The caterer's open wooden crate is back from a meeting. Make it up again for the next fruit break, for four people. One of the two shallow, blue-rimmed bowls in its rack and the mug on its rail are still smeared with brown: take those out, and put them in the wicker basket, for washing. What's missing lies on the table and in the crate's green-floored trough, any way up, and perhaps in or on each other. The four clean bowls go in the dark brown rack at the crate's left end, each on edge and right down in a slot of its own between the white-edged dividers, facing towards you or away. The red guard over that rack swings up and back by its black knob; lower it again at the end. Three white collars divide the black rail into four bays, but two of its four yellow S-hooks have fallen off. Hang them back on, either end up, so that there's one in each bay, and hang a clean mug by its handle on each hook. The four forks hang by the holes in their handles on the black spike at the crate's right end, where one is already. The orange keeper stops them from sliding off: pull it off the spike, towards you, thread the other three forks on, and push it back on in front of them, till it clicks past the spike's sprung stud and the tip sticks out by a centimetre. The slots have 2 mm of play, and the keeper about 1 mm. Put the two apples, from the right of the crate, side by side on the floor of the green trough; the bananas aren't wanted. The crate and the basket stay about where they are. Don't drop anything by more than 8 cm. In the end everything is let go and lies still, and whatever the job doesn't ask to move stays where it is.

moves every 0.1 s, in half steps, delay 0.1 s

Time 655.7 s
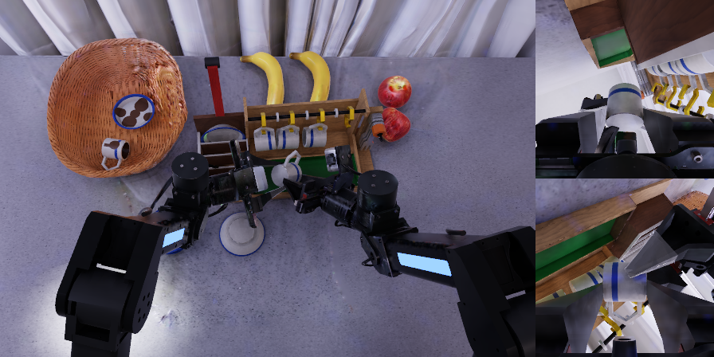C566 R512675329430538560432440459044 L511675330593517532476464590044

R500498504500502500460
hold
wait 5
L502500498500500500518
L502500498500500500518
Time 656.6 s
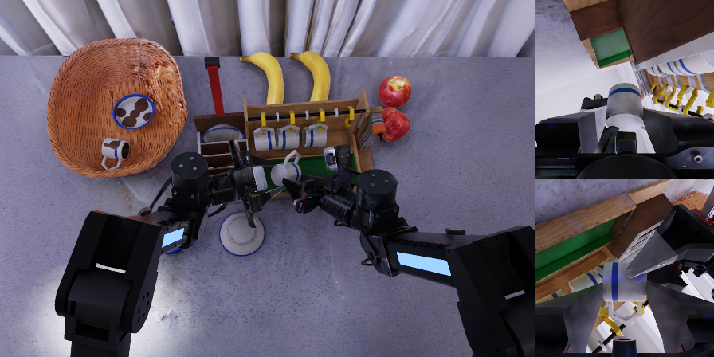C566 R512675329430539560432439459044 L511675330593517532476464590044

L500500500500500500515
R496498494 L496502502
R494498494502494502490 L496502502
R496500496 L496502502
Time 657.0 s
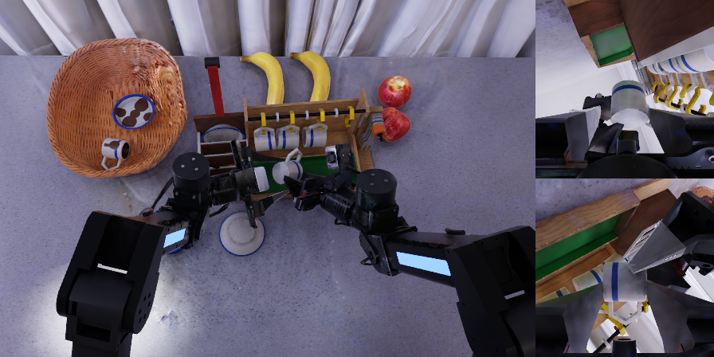C566 R512675330431539561431439460044 L512674330593517531476464590060

R498500496
L477498492
L457494485
R518500505505508490490 L430486477498496500500
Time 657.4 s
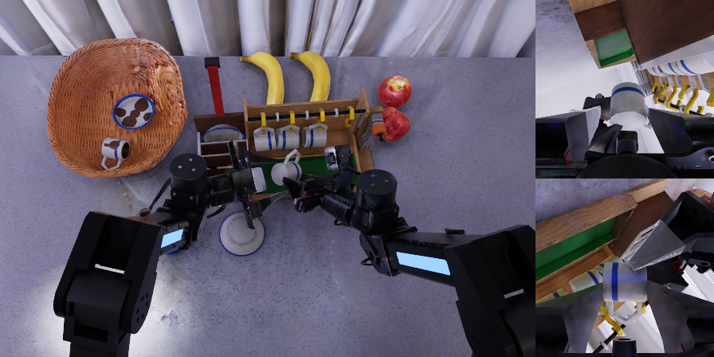C566 R512675330430538560432439459044 L508675328593518532476465591060

R535500511509516483490 L414478471500494502500
R567498521515530467490 L403470460498480504500
R586498527517538457490 L397466454495466508500
R598500530518542447490 L395464454495454512500
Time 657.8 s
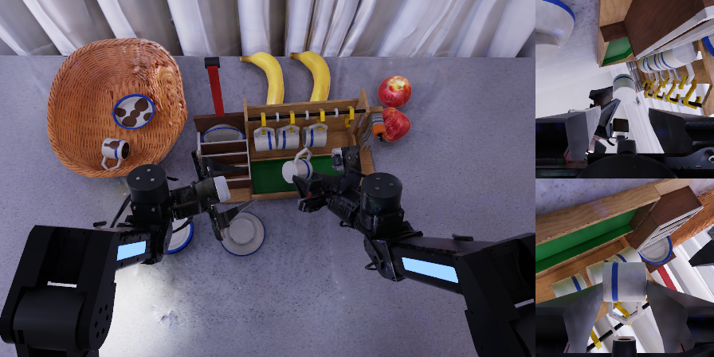C566 R522675332446543572418455465044 L490670321588521542466468588060

R602502530516542443490 L389460457495446514500
R598504532512540445490 L385462455493442514500
R592504533508536448490 L383464453491440511500
R563506537505526462490 L383466451489440511500
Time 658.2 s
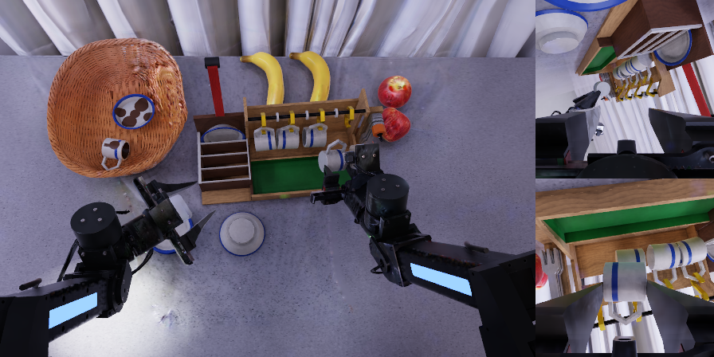C566 R539675338480549585402488484044 L468663312566530569440466572060

R539508543504516476490 L383466451487440511500
R518510525501508488490 L384466449485440511500
R511504511498506494490 L384470447485440509500
R506500502 L388472447485442509500
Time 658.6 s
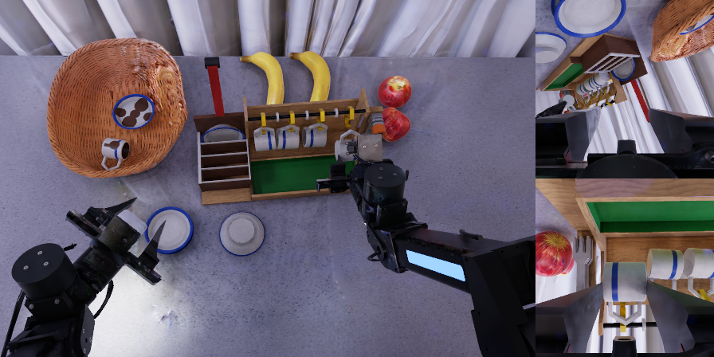C566 R544676343490549587401499490044 L446655303533539586419465547060

R504500502 L392474448485444509500
L415482457487456507500
L436490465490466503500
L469496482494482502500
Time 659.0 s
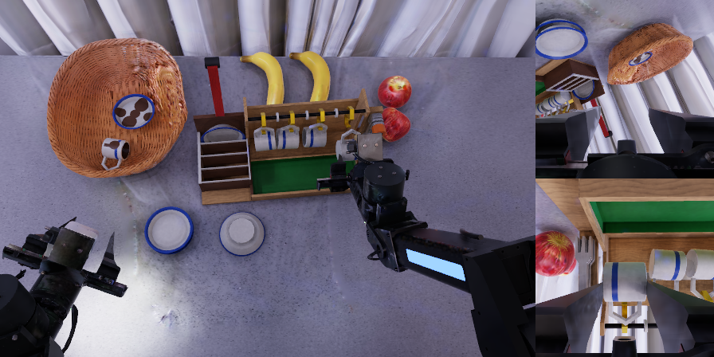C566 R544676343492549587400499491044 L430651295506547588411463525060

L486494493498492500500
L498494500
L498490502
L498488504
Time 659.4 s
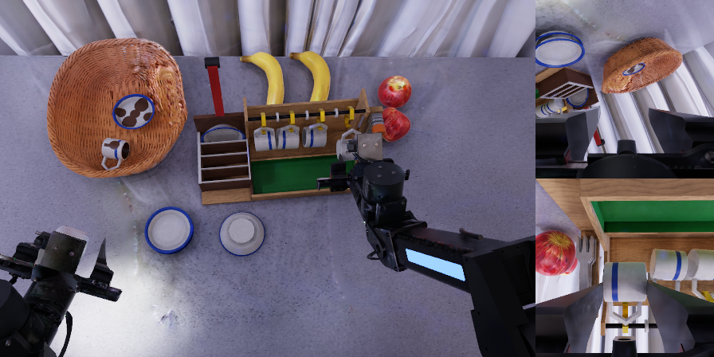C566 R544676343492549587400500491044 L428652294503549587410464523060

L498488504
L498490504
L500494502
L500496502
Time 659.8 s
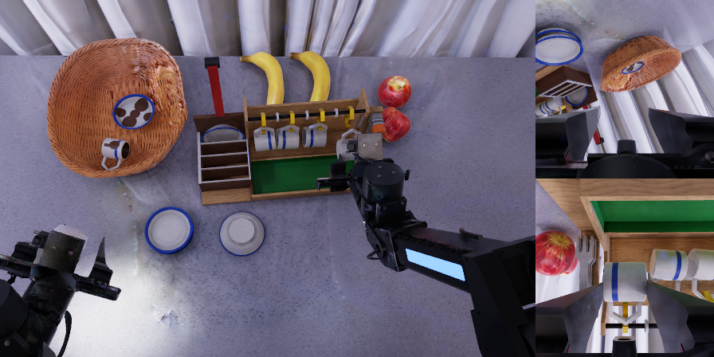C566 R544676343492549587400500491044 L428651294503548588410464523060

hold
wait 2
R499504514
R498510528
R498512530
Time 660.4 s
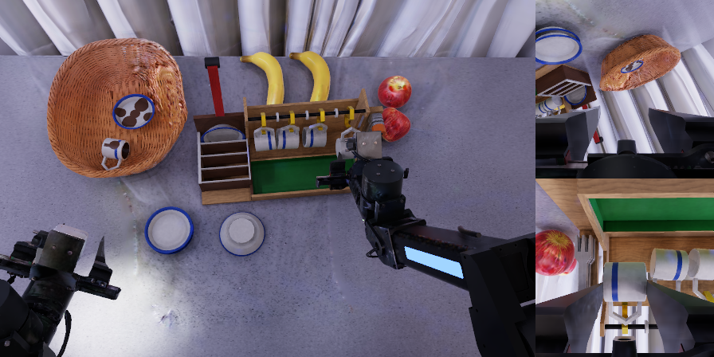C566 R543677346492549587400499491044 L428650294503547588410463522060

R500514526
R500514524
R498514522502498500490
R499516516508498501490
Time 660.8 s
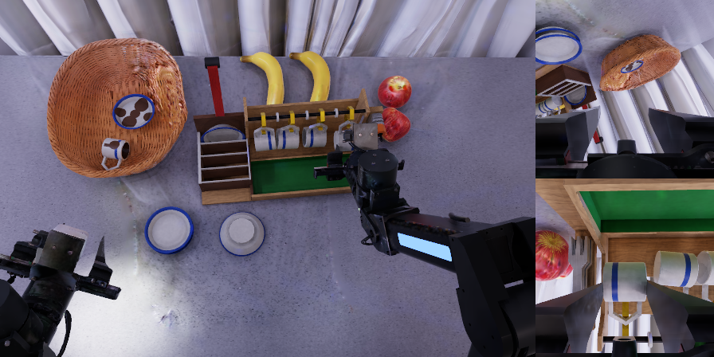C566 R544680351493549587400500492044 L428650294503547588410463522060

R499514514514498501490
R499508514524498502490
R499504514528498502490
R499502514532498502490
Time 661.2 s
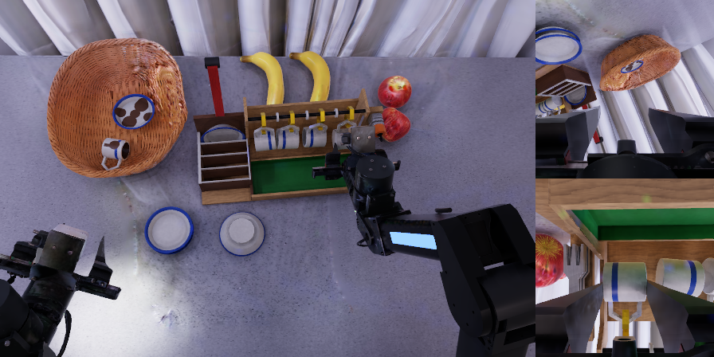C566 R543683353492539592400499492044 L428650294503547588410463522060

R499500514534498503490
R499500510532498502490
R499500510530498502490
R500498506520498500490
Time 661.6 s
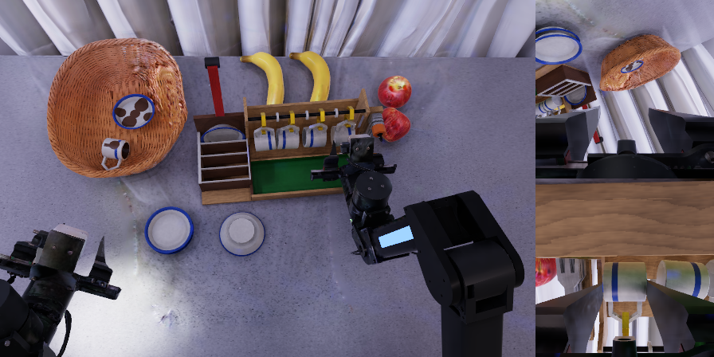C566 R543683356491520598400498491044 L428650294503547588410463522060

R502496502510498499490
hold
hold
hold
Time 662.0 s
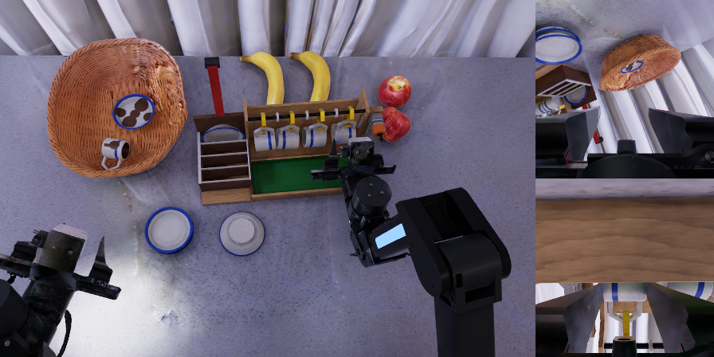C566 R543683356492516598400499492044 L428650294503547588410463522060

hold
hold
hold
hold
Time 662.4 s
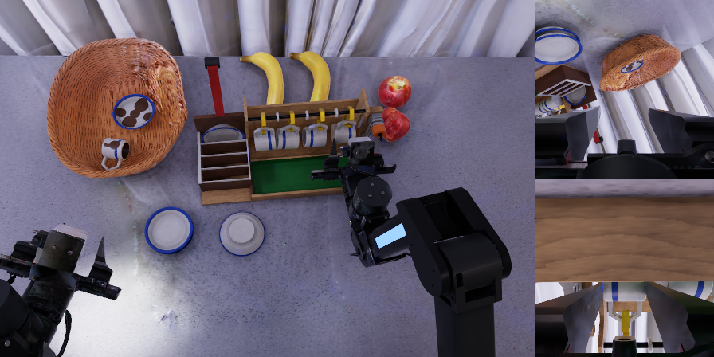C566 R543683356491516598400499491044 L428650294503547588410463522060

hold
R500502498498500500514 L520512504494508500500
R500502498498500500510 L540522507488514497500
R500502498500500500508 L569542509476524494500
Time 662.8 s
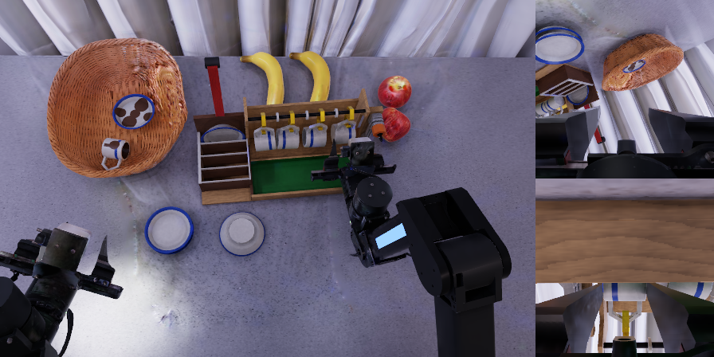C566 R543683356491516598400499491053 L432652295506550587410465527060

L589554513470530494500
R502498478 L603564512464536495500
R503498456 L605566512462538497500
R507484440498502506500 L607566512462538499500
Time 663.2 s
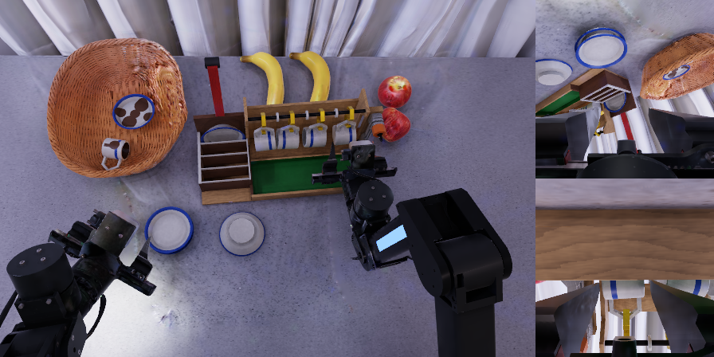C566 R544684352490518598400500490053 L450662298526565571418476552060

R509472434499504512500 L610566510462536501500
R523458438491510535500 L610566508462536503505
R535452440484516555500 L606566508462534505505
R545442437478522573500 L598568507465530505500
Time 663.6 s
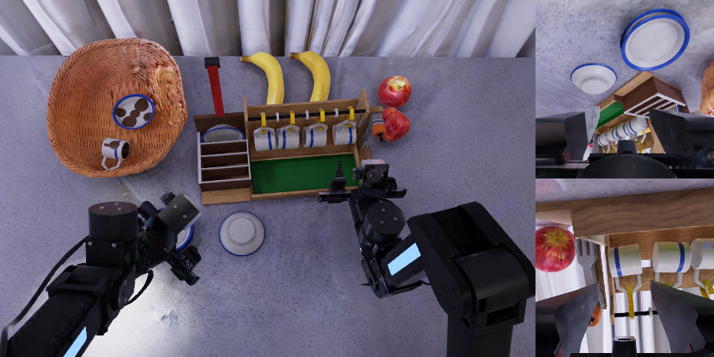C566 R547676340492520598402482495053 L471673302539579547433489573064

R548448429474526580500 L592568507467526508500
R546450425471528584500 L564560503477518506500
R546452425470532584500 L540552501486510505500
R546454423470536584500 L514534499492504501500
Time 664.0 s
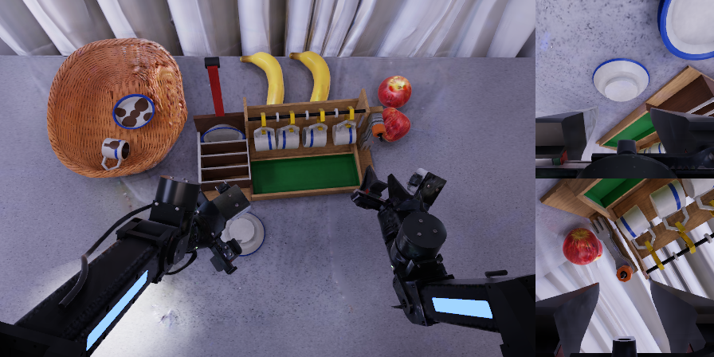C566 R556664326496531595424438517053 L485683304541586530443498582064

R546458421470540584500 L504516496
R546462423472542580500 L500504496
R544464425472544576500 L500504496
R535476438477536560500 L500504496
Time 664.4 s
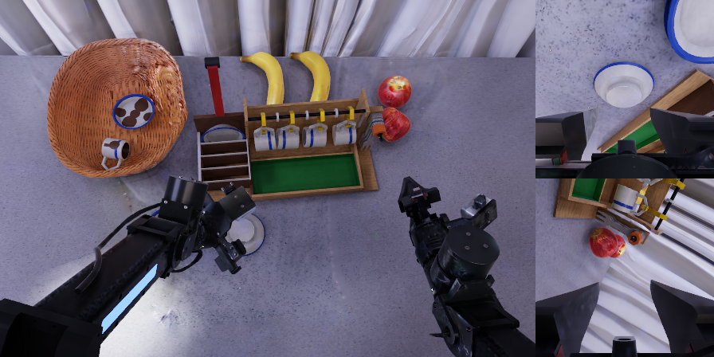C566 R564653313501543590469414541053 L485685304541587529443499582064

R526482454482528547500 L500504496
R514492475490516525500 L500504496
R505496490495508510500 L500502496
hold
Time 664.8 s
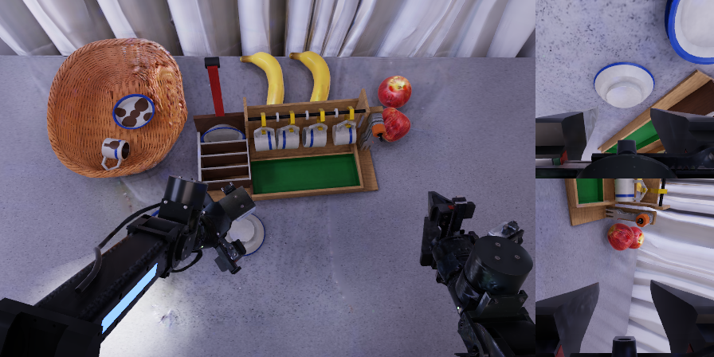C566 R567652307502550587492414550053 L485685304541587529443499582064

R502494500
R504494502
R504492502
R502494500
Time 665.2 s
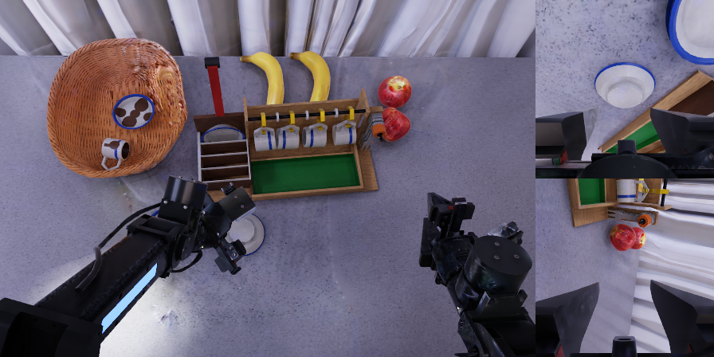C566 R567651307502550587492414550053 L485685304541587529444500583064

hold
hold
hold
hold
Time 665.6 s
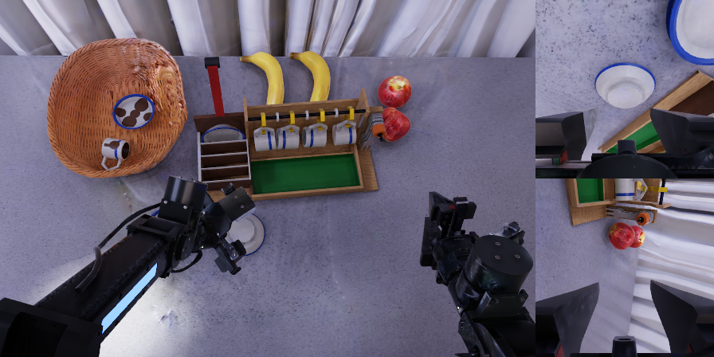C566 R567651307503550587492414550053 L485685304541587528444500583064

L508516507
L515532511
L517532513
L517524515
L513518517
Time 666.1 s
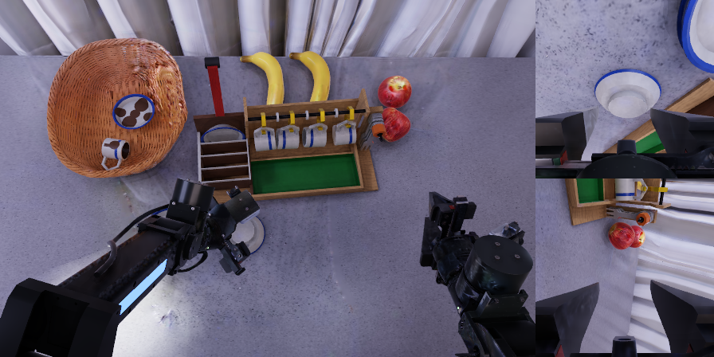C566 R567651307503550587492414550053 L488691305541587527444501583064

L511518515
L505510510
L503502508
L502498506
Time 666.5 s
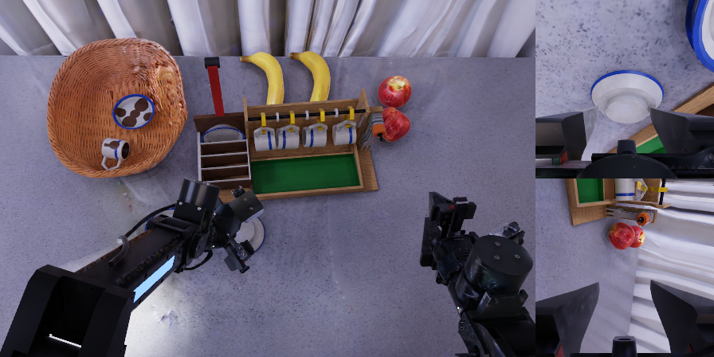C566 R567651307503550587492414550053 L489694306542587527444501583064

L502498506
L502498506
L500498504
hold
hold
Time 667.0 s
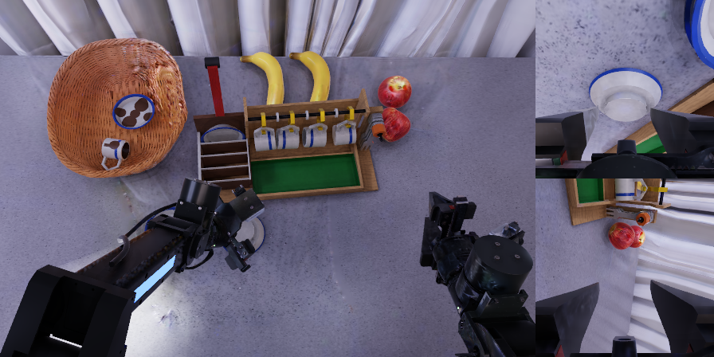C566 R567651307503550587492414550053 L489693306541587528444500583064

hold
hold
L500500500500500500460
L502502500500500500460
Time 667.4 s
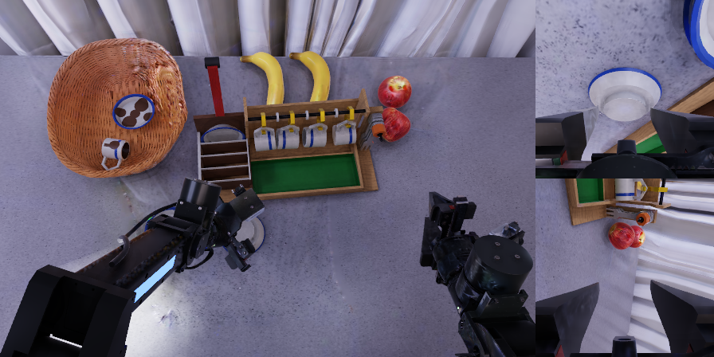C566 R567651307503550587492414550053 L489693307541587528444500583052

L502502500500500500460
L500500500500500500460
L500500500500500500460
hold
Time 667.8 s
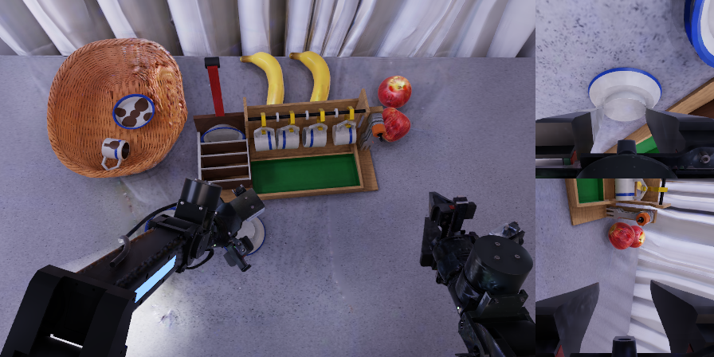C566 R567651307503550587492414550053 L489693307541587528444500583051

R472504496504492500500 L500478500
R445506490510482501500 L498456500
R405512479518470501488 L500430502490496495490
R380514475524460504488 L504420504483492491490
R364512472528456506486 L506434500459482479490
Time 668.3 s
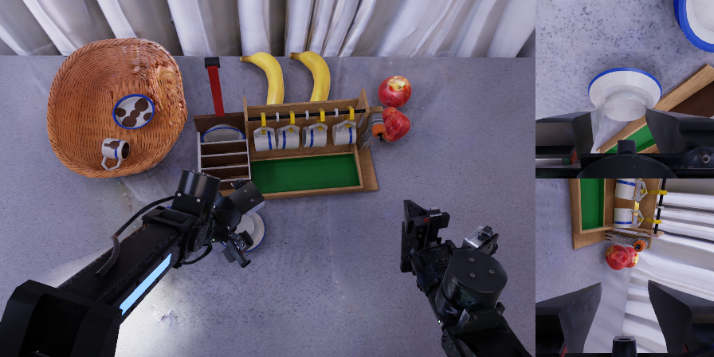C566 R551654303487543589485410541042 L489683308542587526442504581051

R358508471529456508492 L510450497440476469490
R358504471529456512487 L510460495421466462490
R358502471529458514491 L513462489409460459490
R363498476529462516488 L515458487407460459490
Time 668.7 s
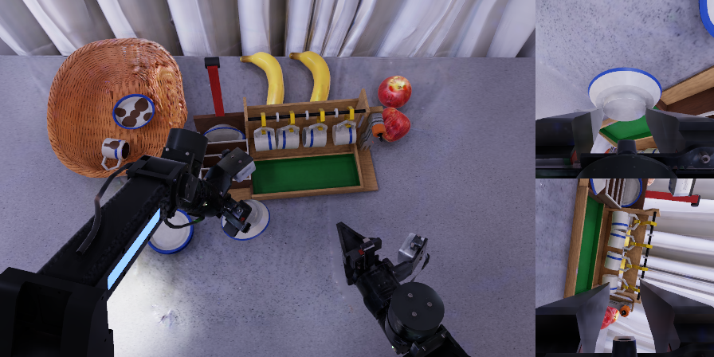C566 R523658297458529586480405522027 L491674311557582501433546558051

R367498478527466518492 L517456489409460459490
R400494498521478516494 L513464489426468468490
R429492515515488511500 L511470489444474476490
R469494514508496505500 L509478491467486485490
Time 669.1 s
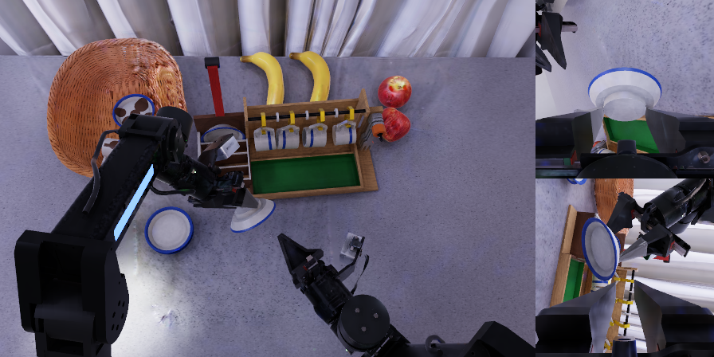C566 R502658296443514581487401508018 L493668311573566482436576515051

R490500503 L506486494485494491490
R500504498 L502492496494498496490
R500504498 L502494496
R502506496 L502494496
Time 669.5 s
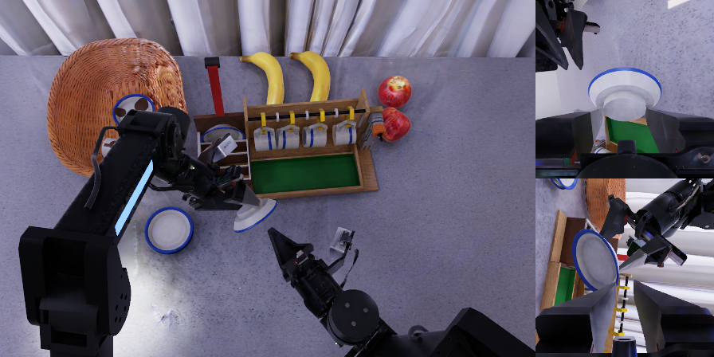C566 R501658297443513581488401507018 L494667311575563480438578510051

R502506496 L502494496
R502504496 L500496498
hold
hold
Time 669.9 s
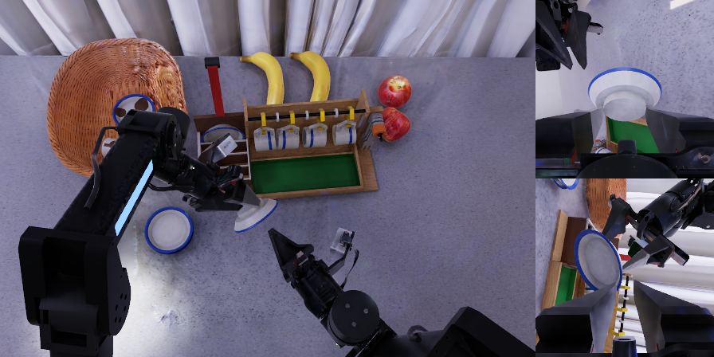C566 R501658297443513581487401506018 L494666310576562480439578508051

hold
hold
R489504513
R478506528
R475506532
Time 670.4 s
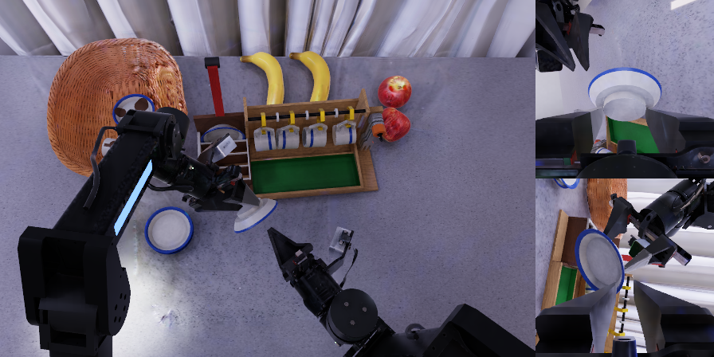C566 R499659299443512581487401506018 L494666310576562480439579508051

R480508527
R482508521
R483508519
R489506513
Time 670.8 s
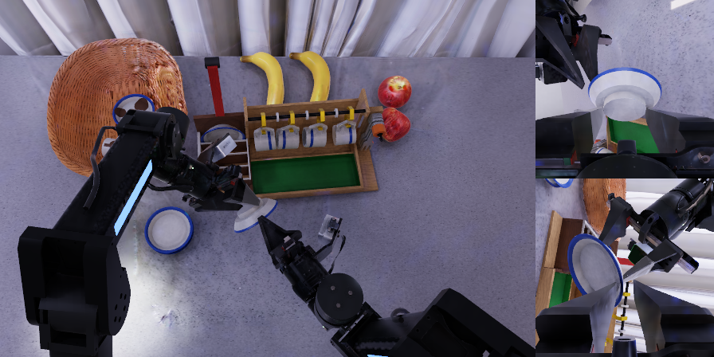C566 R496659304442512581487401506018 L494666310576562480439579508051

R496506506
R500504502500498500482
R498504502500498500482
R498502502500500500494
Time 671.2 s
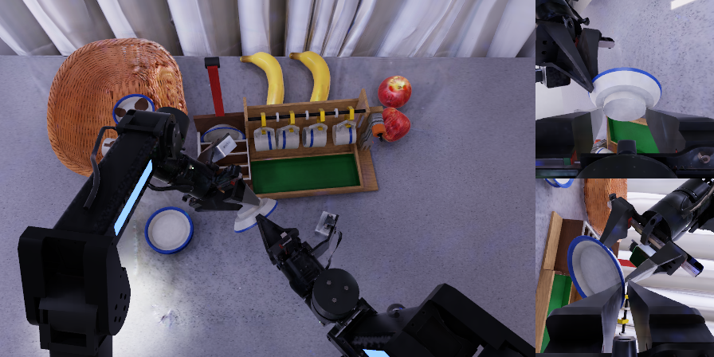C566 R496660304442513581487401506003 L494666311576561480439579508051

hold
hold
hold
L502500498500500500516
L502500498500502500516
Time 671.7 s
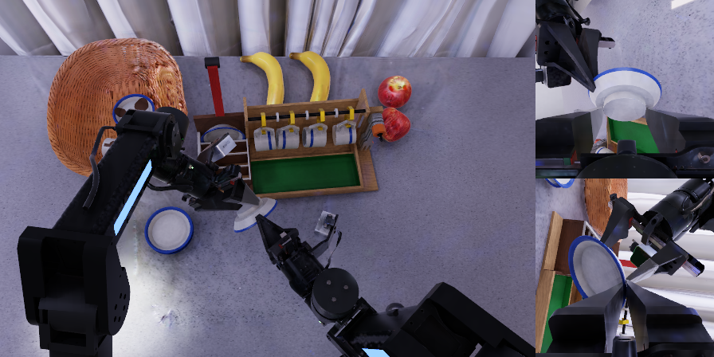C566 R495660305442513581487401506003 L494666311576561480439579509052

L502500498500500500514
hold
hold
hold
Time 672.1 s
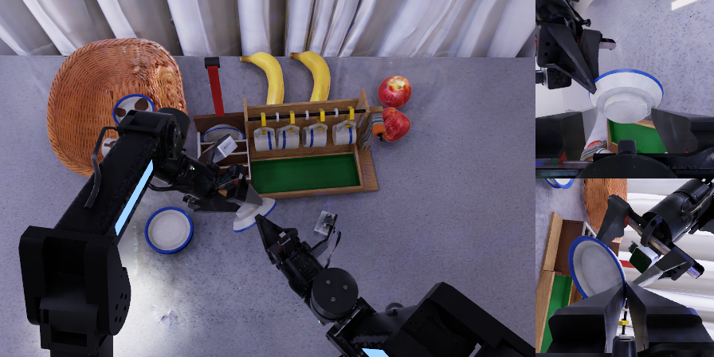C566 R495660305442513580487401506003 L494666310576561479439579508066

hold
L482486505
L465472509
R493490517490506499498 L443458512502500502500
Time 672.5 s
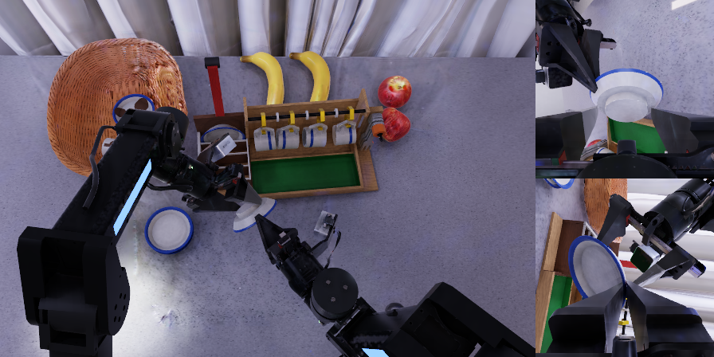C566 R495660305442513580487401506003 L492663311577561481439579509066

R485480537482510499498 L431458509502500504500
R475470566470520498498 L418470492505496512500
R470474584458528493498 L413480477513492519500
R467482594453536490498 L402486466522486530500
